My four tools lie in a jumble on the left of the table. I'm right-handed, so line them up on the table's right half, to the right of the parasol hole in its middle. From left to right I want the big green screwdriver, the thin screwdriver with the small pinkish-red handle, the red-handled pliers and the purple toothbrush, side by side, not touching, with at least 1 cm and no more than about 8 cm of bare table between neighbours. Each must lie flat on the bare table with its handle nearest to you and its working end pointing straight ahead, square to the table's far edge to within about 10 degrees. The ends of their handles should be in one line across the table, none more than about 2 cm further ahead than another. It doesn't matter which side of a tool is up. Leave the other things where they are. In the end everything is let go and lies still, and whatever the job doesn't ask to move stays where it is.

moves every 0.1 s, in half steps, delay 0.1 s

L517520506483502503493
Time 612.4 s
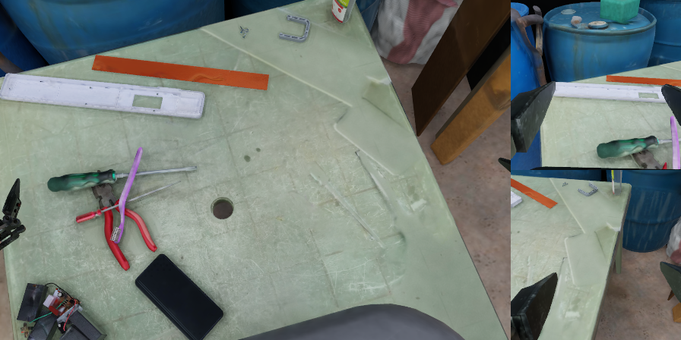C569 R600674333452560564580498561089e632636193 L403670315502524597600501498088e429683162

L534542511468502506493
L561556521453506509483e315360514
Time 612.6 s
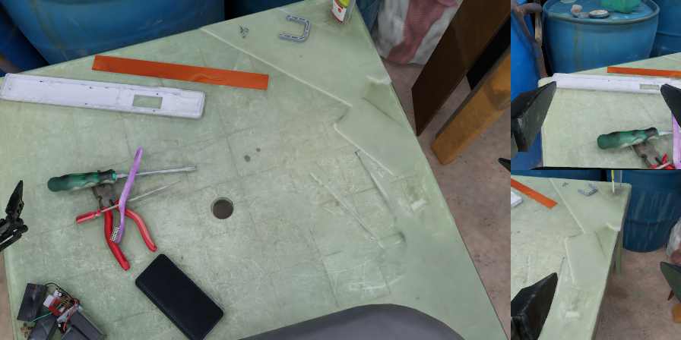C569 R600674333452560564580498561089e632636193 L405675316501536593600503498084e421679163

L577570524443510510487e237248553
L586600520428514513479e235204640
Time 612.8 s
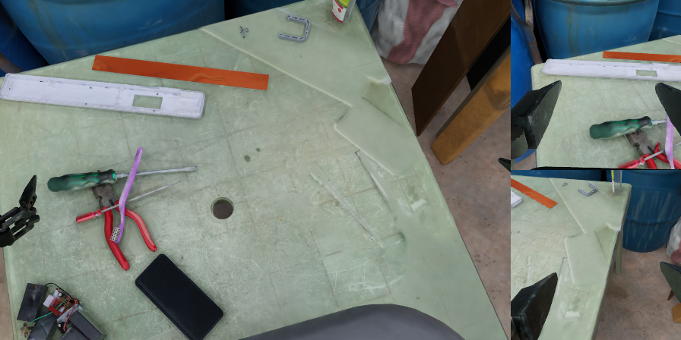C569 R600674333452560564580498561089e632636193 L411679319502549587600503496073e401662168

L590610517421514514485e293140744
L578608517419514516479e391098820
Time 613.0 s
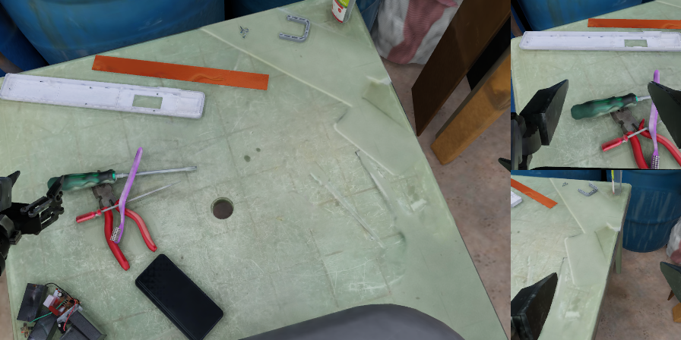C569 R600674333452560564580498561089e632636193 L421687321507566575599503489062e382634183

L566612516416512519485e494128858
L561614521414510519480e572208863
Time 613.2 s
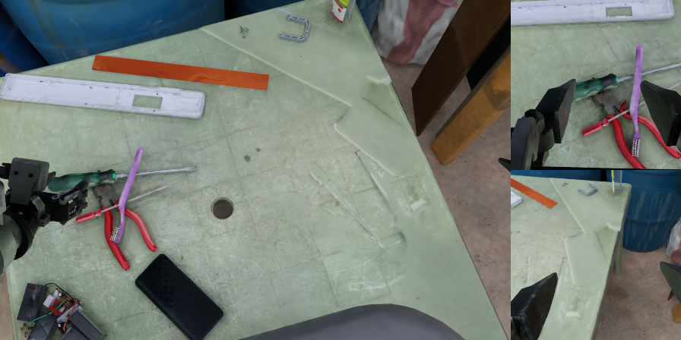C569 R600674333452560564580498561089e632636193 L427695322508581558599502484050e376606208

L570610529417512517486e627304848
L568584537434512511486e634392774
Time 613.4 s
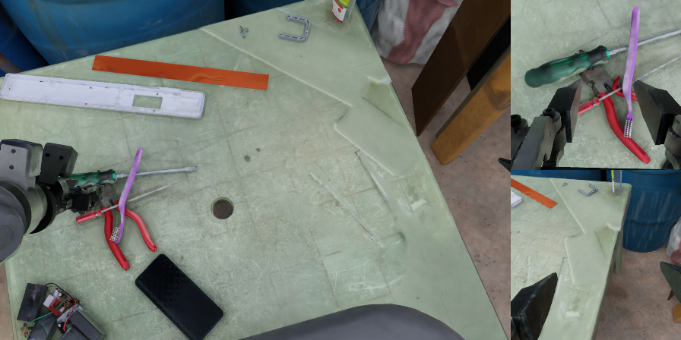C569 R600674333452560564580498561089e632636193 L436707323505596527598501478038e388583244

L552560535456510507492e614458684
L513528523481502504495
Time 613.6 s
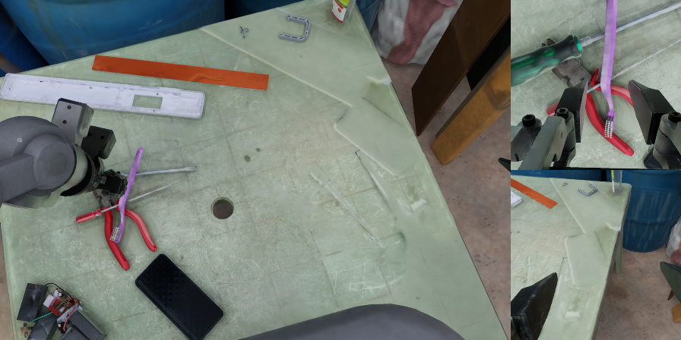C569 R600674333452560564580498561089e632636193 L440712325504599515597500475033e395579256

L498508512
L496502501
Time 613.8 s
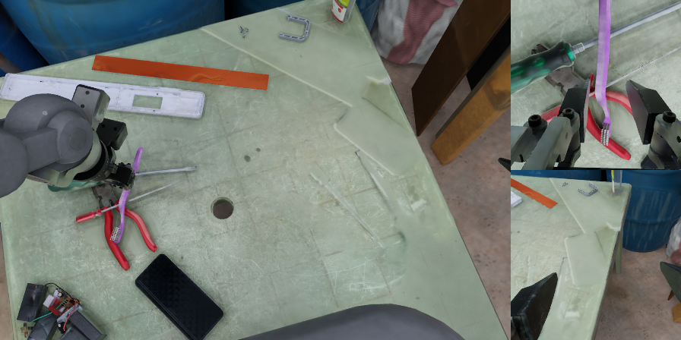C569 R600674333452560564580498561089e632636193 L440713327503599514597500475032e398578261

hold
hold
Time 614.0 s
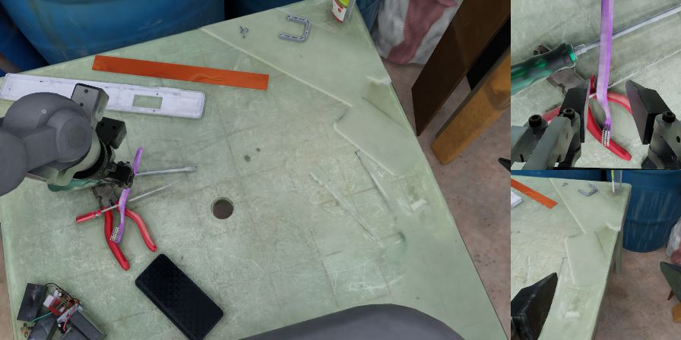C569 R600674333452560564580498561089e632636193 L440713327503599514597500475032e398579262

L500522500
L500540502
L498544502e526500532
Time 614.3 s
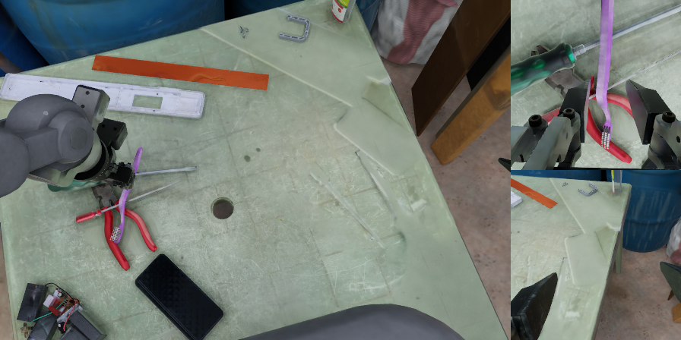C569 R600674333452560564580498561089e632636193 L440716327503599513597500475032e399580264

L497536503e534490532
L495526503
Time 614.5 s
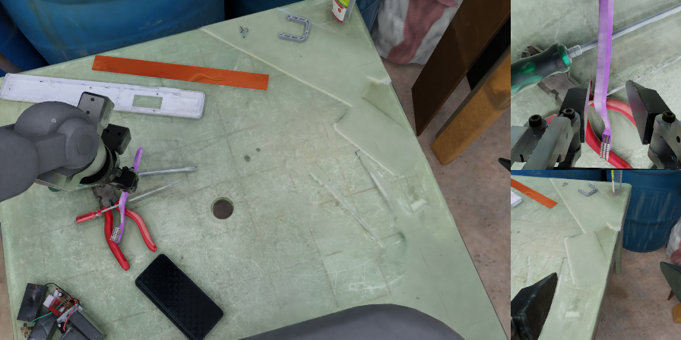C569 R600674333452560564580498561089e632636193 L440720327503599513597500475032e401580266

L497522505
L500520502e524492519
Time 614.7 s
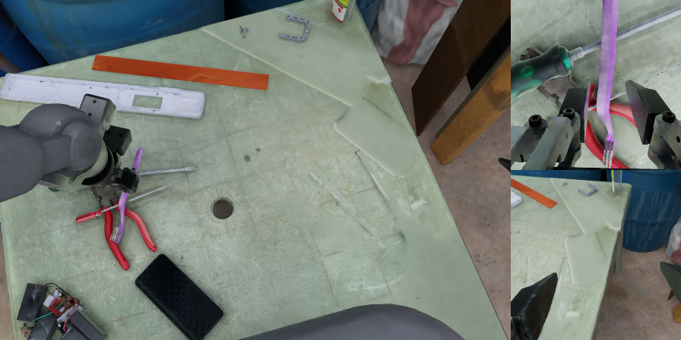C569 R600674333452560564580498561089e632636193 L440722327503599513597500475032e403580269

L499516504e530486521
L496506501502500500468
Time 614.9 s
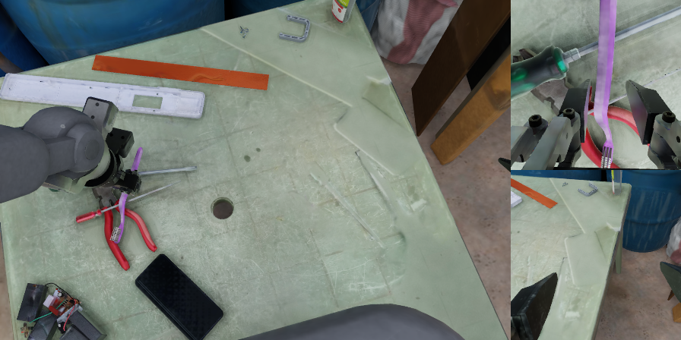C569 R600674333452560564580498561089e632636193 L441724327503599513597500475032e405579270

L495500503502500500468
L500500500500500500478
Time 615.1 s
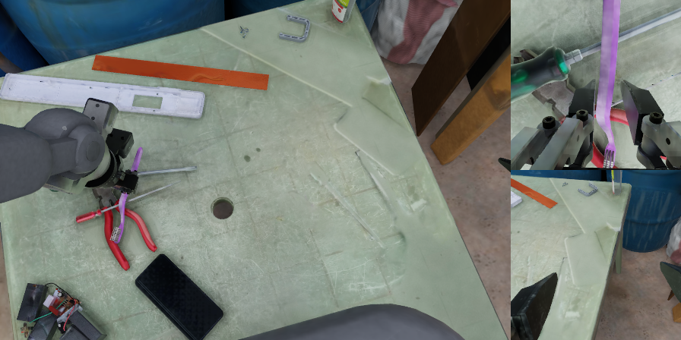C569 R600674333452560564580498561089e632636193 L440724328503599514597500475013e406579271

L500500500500500500487
L500500500500500500487
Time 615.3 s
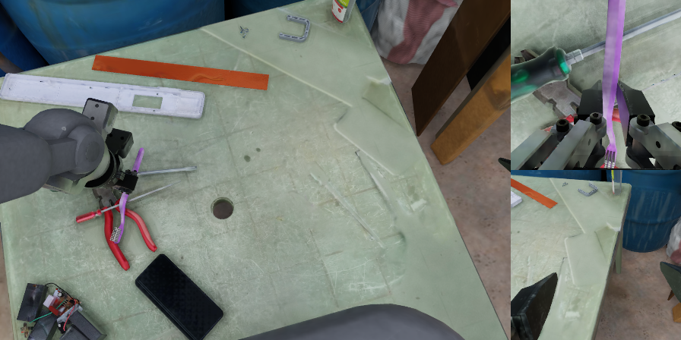C569 R600674333452560564580498561089e632636193 L440724328503599514597500475013e406578271

L500500500500500500487
L500490500
L500482500
L502466500
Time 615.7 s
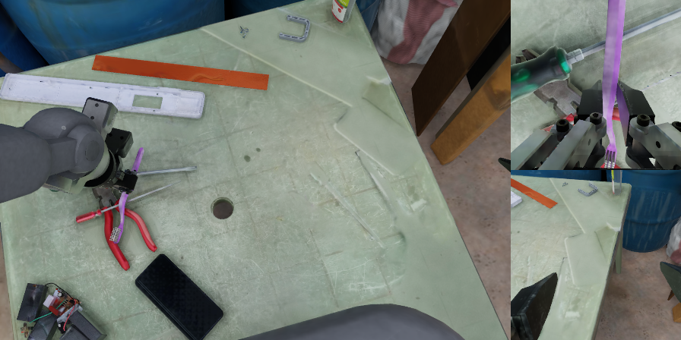C569 R600674333452560564580498561089e632636193 L440723328503599514597501475013e406577270

L502454500e528452485
L502446502e536444483
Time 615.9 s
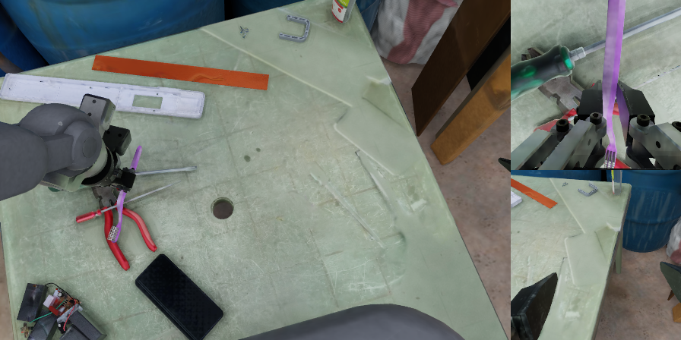C569 R600674333452560564580498561089e632636193 L441719327504599513597499476013e408574269

L495446503
L496462499
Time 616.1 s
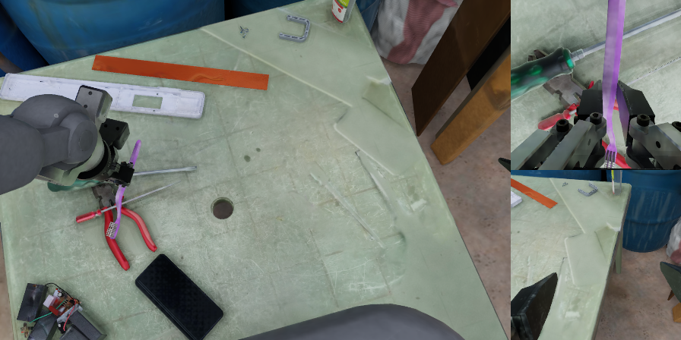C569 R600674333452560564580498561089e632636193 L440713328503599514597500475013e411569267

L500472500
L502486498e525478499
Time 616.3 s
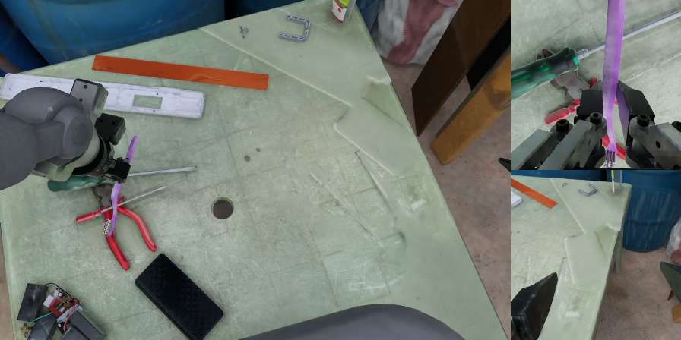C569 R600674333452560564580498561089e632636193 L440710328503599514597500475013e412566265

L502494500e524482503
hold
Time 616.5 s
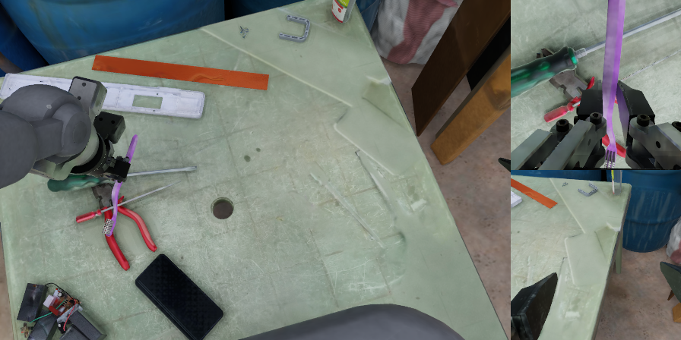C569 R600674333452560564580498561089e632636193 L440710328503599514597500475013e413566265

hold
hold
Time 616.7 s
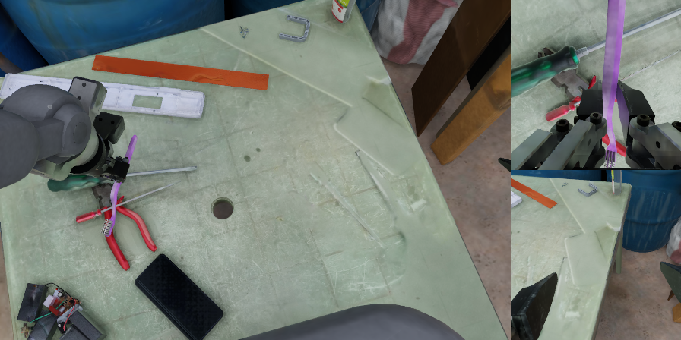C569 R600674333452560564580498561089e632636193 L440710328503599514597500475013e414565265

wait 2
L524498501500518498490
L549496502502534498490
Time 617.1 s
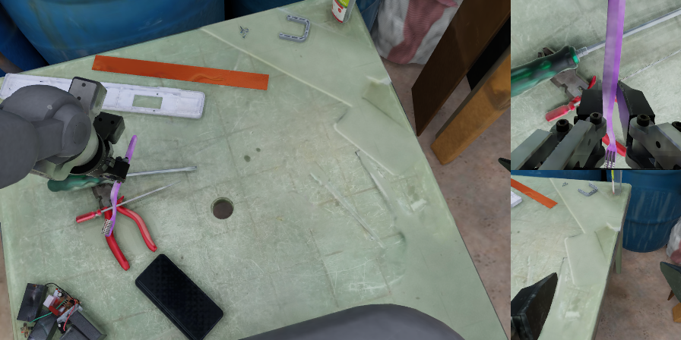C569 R600674333452560564580498561089e632636193 L441710328504599514596500471013e414565265

L575496502502550498490
L590498501502562498490e540494525
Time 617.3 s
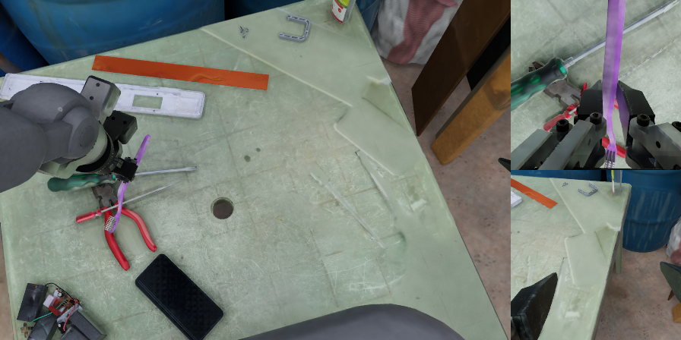C569 R600674333452560564580498561089e632636193 L448709329507599514589501455013e416565267

L598498500504566499490e543494528
L596498502506566499490
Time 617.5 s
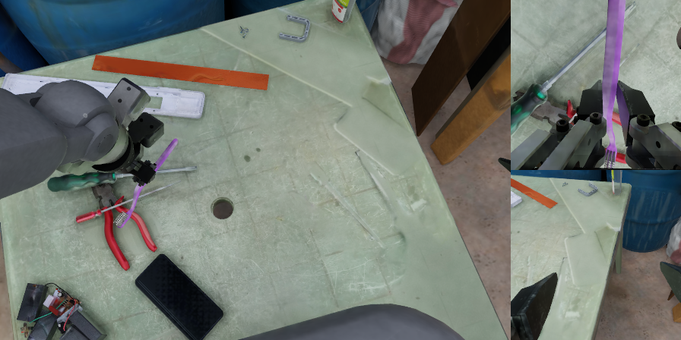C569 R600674333452560564580498561089e632636193 L458709329510599514576501435013e420565269

L600498501508566500490
L600500501510566500490
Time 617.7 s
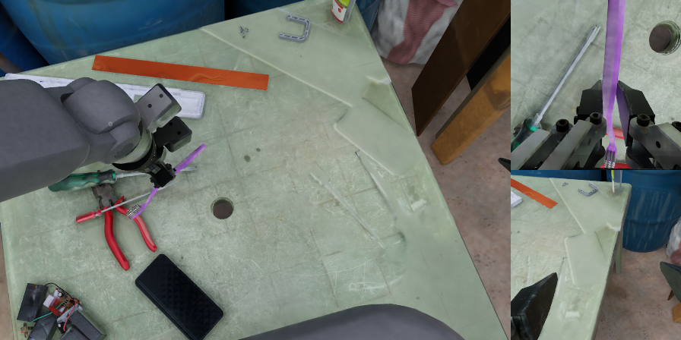C569 R600674333452560564580498561089e632636193 L467708330513598514558504419013e424564272

L602500501511568498490e510522529
L600504501511568498490e500534531
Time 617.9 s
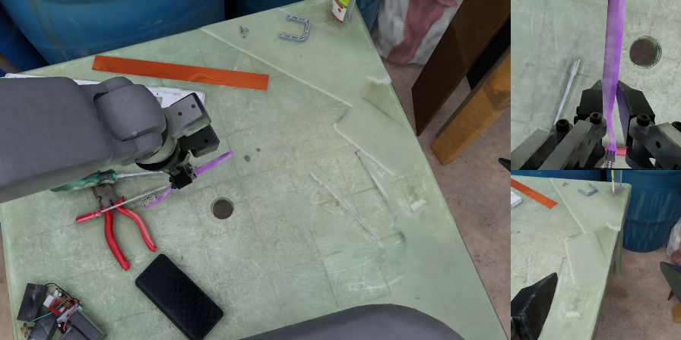C569 R600674333452560564580498561089e632636193 L477708329517598514535508407013e426566275

L604504503511566496490
L604504503513566499490
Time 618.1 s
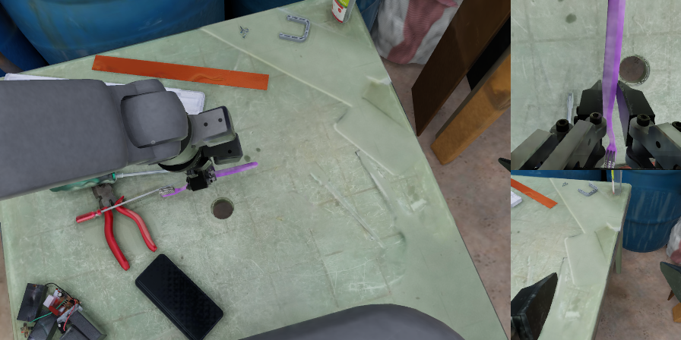C569 R600674333452560564580498561089e632636193 L488709330521597514512511401013e428568278

L599508505516564499490e513540537
L599510507516564499490e500552541
